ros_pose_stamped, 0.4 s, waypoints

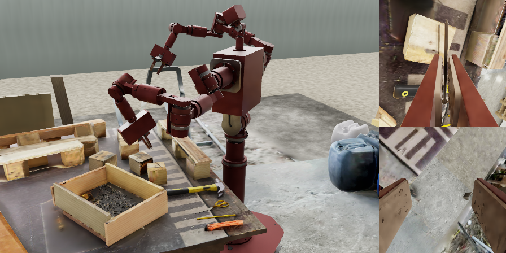R 570 -87 322, 32 42 -85, 94 -4 34, 46. L 150 620 177, -24 -41 -88, -45 -76 47, 3. Base. Camera -737 1910 830, 44 -83 -34, -88 -47 0
right_pose: {position: {x: 0.5703, y: -0.0872, z: 0.3224}, orientation: {x: -0.669, y: -0.691, z: -0.272, w: 0.029}}
right_gripper: {position: 0.0457}
left_pose: {position: {x: 0.1503, y: 0.6200, z: 0.1766}, orientation: {x: 0.935, y: -0.259, z: -0.064, w: 0.235}}
left_gripper: {position: 0.0031}
base: {forward: 0.0000, left: 0.0000, turn_left: 0.000}

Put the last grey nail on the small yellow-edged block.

right_pose: {position: {x: 0.5702, y: -0.0868, z: 0.3226}, orientation: {x: -0.669, y: -0.691, z: -0.272, w: 0.029}}
right_gripper: {position: 0.0449}
left_pose: {position: {x: 0.1420, y: 0.6085, z: 0.1811}, orientation: {x: 0.935, y: -0.259, z: -0.064, w: 0.235}}
left_gripper: {position: 0.0000}
